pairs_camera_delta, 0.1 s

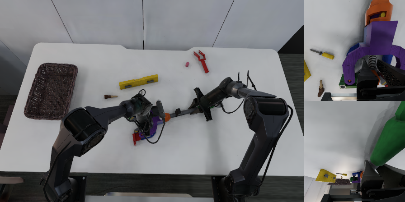R 197 46 951, -53 46 71, 27 89 -37, 21. L -37 104 911, 1 40 92, 27 88 -39, 35. Camera 903, 3 -41 -91

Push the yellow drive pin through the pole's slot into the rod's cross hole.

R: position x=+0 y=+0 z=+0 rotation rx=+0.0 ry=+0.0 rz=-0.1 grip=-21 | L: position x=-1 y=-1 z=-2 rotation rx=+0.1 ry=-0.1 rz=+0.0 grip=-1
